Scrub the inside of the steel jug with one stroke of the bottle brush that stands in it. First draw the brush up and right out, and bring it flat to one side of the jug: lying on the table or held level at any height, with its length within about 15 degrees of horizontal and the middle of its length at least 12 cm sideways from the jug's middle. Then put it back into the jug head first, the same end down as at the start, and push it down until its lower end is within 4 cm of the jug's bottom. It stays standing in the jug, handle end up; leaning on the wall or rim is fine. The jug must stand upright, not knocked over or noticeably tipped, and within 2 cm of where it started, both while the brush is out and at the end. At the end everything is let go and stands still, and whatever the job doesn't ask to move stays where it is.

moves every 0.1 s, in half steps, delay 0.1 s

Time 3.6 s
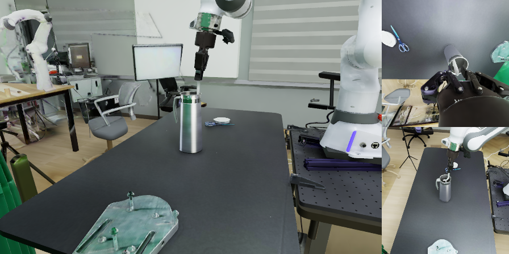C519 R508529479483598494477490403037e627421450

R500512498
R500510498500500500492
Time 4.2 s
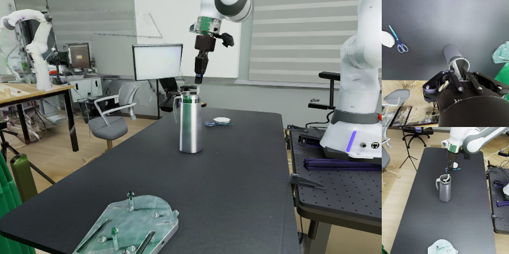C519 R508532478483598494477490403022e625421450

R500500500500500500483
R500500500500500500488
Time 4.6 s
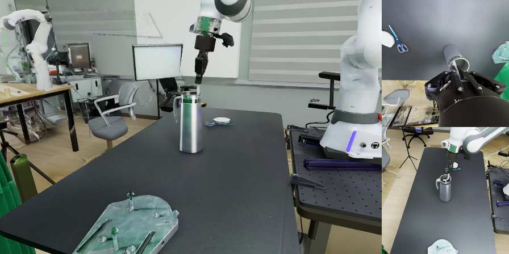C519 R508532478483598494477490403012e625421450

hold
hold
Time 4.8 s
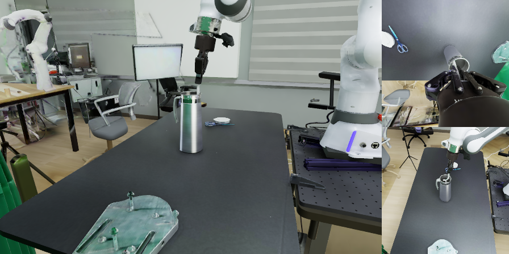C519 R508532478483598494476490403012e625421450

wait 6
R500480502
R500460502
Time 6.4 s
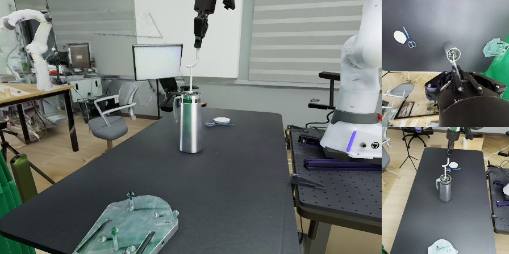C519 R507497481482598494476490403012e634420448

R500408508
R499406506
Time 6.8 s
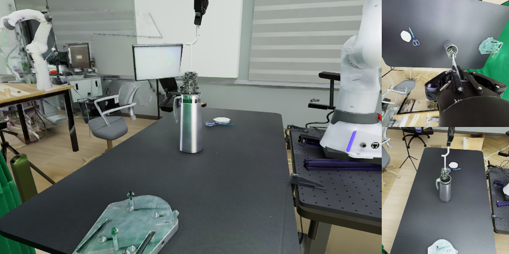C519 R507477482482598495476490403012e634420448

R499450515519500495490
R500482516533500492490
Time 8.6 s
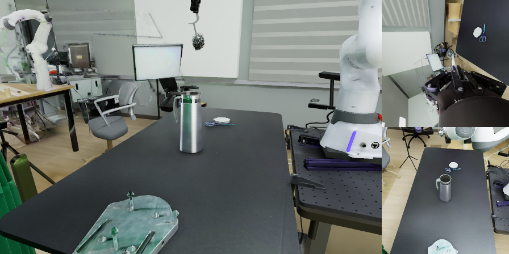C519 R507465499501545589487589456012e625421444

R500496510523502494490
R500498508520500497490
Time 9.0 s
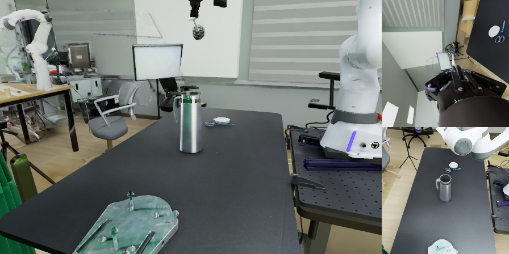C519 R507464502502526597491596475012e622422444

R498502509524502496490
R501490512529502493490
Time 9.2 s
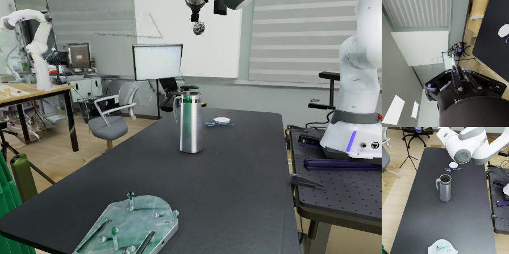C519 R507464503503516599492598484012e620423444

R502496510523502494490
R501502504508500500490
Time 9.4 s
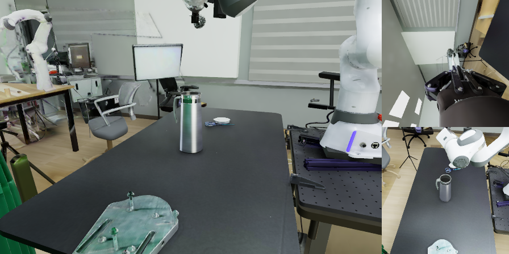C519 R507464504503506600495600494012e618423444

R502490501
R502494500
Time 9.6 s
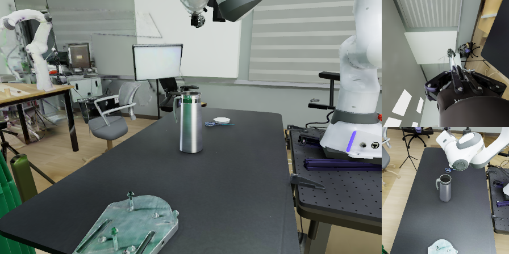C519 R506463504503504600494600496012e617423444

hold
hold
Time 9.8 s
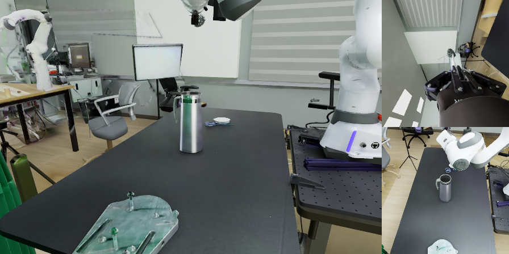C519 R506463504503504600494600496012e618423444

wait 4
R501500496490500500490
R500502492482500502490
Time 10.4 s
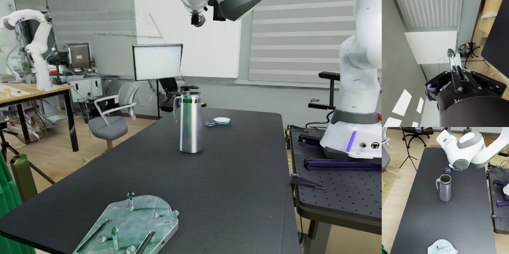C519 R507464504504505600494600495012e618423444

R501498487470500505490
R503500487466500506490
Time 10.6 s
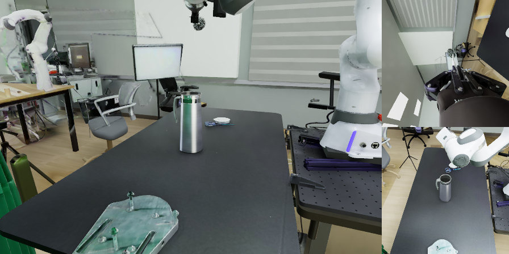C519 R507464503504514599493599486012e619423444

R501500485463500507490
R501500485463500507490
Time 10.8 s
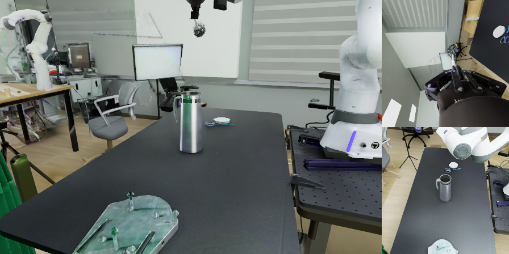C519 R507464501503527596490596474012e622422444

R501500485463500507490
R501498485465498507490
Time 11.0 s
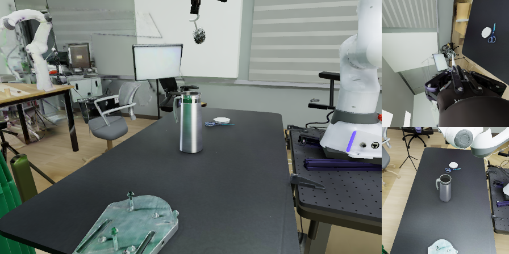C519 R507464499503540591487591460012e624422444

R500498484465498507490
R500500484463500509490
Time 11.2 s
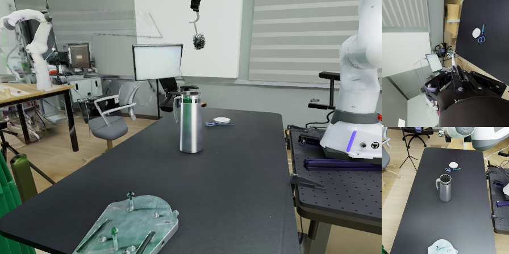C519 R507464498501552585485584449012e626421444

R501498485463500507490
R501498485465498507490
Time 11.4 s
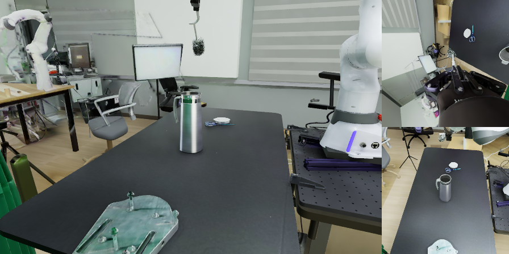C519 R507464496500564577483576437012e627421444

R500498484465500507490
R500498484463500507490
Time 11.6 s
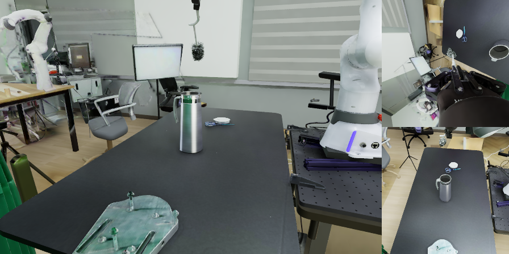C519 R507463494498573568481566428012e628421444

R498500484463500507490
R500500484465500508490
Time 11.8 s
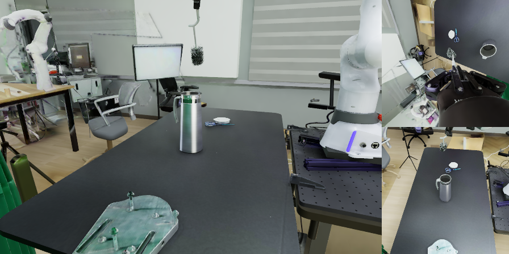C519 R507463492496582557479555419012e629421445

R500504482465500508490
R500504484463498509490
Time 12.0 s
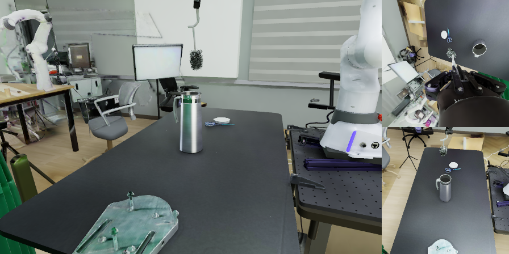C519 R507464490494589546477543413012e630421446

R501508485463498507490
R500512484465500507490
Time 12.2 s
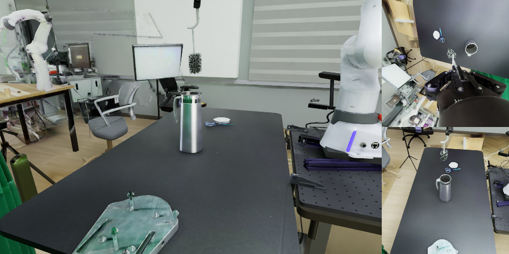C519 R507464488491594533477530407012e630420446

R500516482467500508490
R499514486471500507490
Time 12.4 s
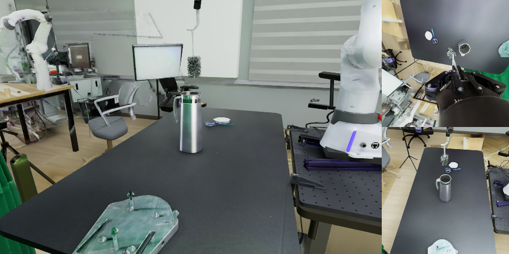C519 R507466486489597520476517404012e631420447

R500512492479500505490
R500510492483500504490
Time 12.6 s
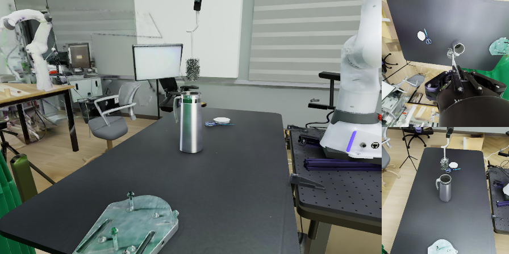C519 R507467485486599510476507403012e631420448

R500512490483500504490
R501514494483500504490
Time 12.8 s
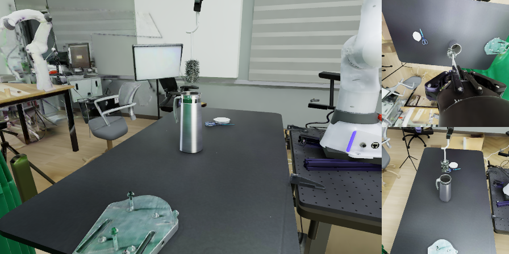C519 R507468483485599504476500403012e631420448

R501512494484500504490
R501508494489500505490
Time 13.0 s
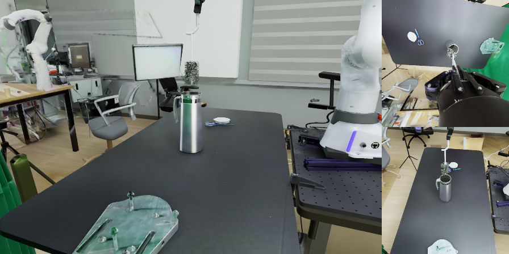C519 R507470483484599497476494403012e631420449

hold
hold
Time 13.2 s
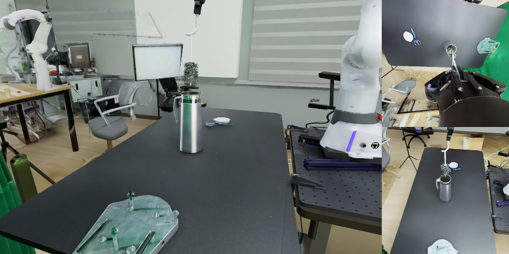C519 R507470482483598494476490403012e632420449

hold
hold
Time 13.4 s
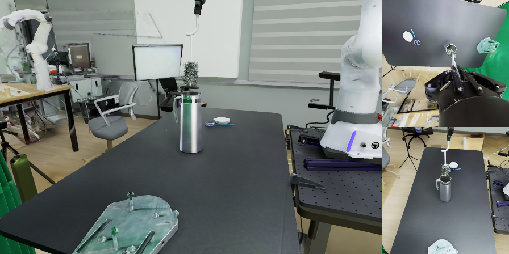C519 R507470482483598494476490403012e632420449

hold
hold
hold
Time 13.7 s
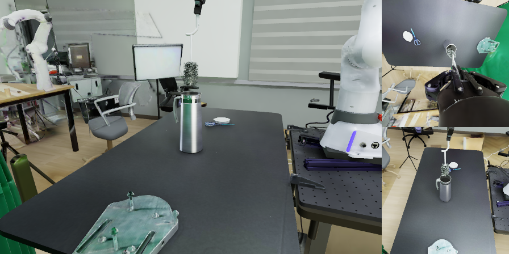C519 R507470482483598494476490403012e632420449

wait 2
R498522499
R495542495
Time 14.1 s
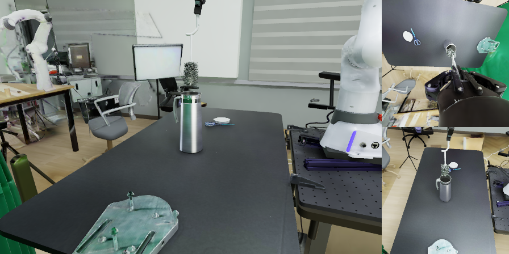C519 R507471482483598494476490404012e632420449

R496562493
R499566494
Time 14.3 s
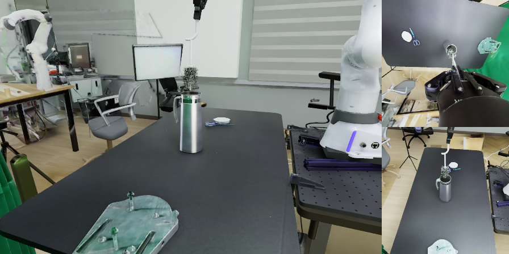C519 R507477482483598494476490404012e632420448

R501542496
R499544496
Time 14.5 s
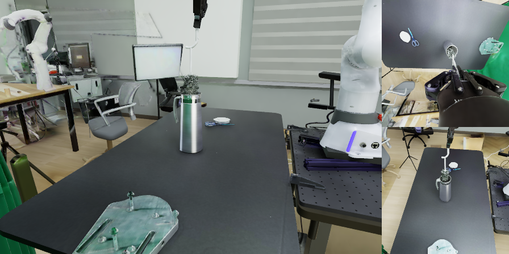C519 R507483481483598494476490404012e633420448

R501554494
R501548494
